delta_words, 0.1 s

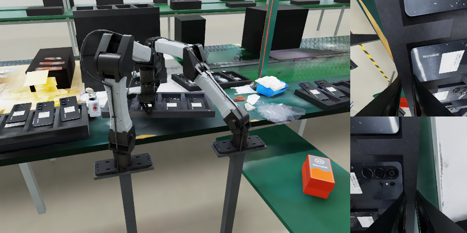R -114 551 1180, -11 99 -4, -6 3 100, 20. L -112 544 981, 0 100 1, 9 -1 100, 23. Camera 646, 0 50 86, 100 0 0

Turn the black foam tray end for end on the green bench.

R left 19 down 30 near 4 tipaway 1 ccw 11 tipleft 2 close 20 L right 19 down 40 near 5 tipnear 1 ccw 12 tipright 2 close 23
